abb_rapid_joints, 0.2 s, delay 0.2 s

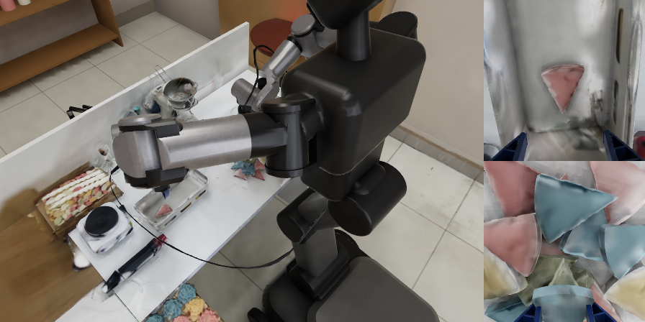R joints -82 -21 96 -85 107 -64 42, 299 8 47, -1 -1 -100, 69 72 -1, 28. L joints -71 85 -93 -96 -88 -54 -31, 339 389 122, -1 0 -100, -100 -7 1, 50. Camera -276 610 1011, 45 -44 -77, -70 -72 0
T_ROB_R: MoveAbsJ [-82.3,-20.6,95.9,-84.6,106.7,-64.4,42.1], vmax, fine, tool0;
T_ROB_R: g_MoveTo 28.2;
T_ROB_L: MoveAbsJ [-70.7,85.1,-93.0,-95.8,-87.6,-53.7,-30.8], vmax, fine, tool0;
T_ROB_L: g_MoveTo 50.4;

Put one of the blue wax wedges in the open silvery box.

T_ROB_R: MoveAbsJ [-82.8,-21.2,95.6,-85.6,106.4,-64.9,42.4], vmax, fine, tool0;
T_ROB_R: g_MoveTo 21.0;
T_ROB_L: g_MoveTo 50.6;
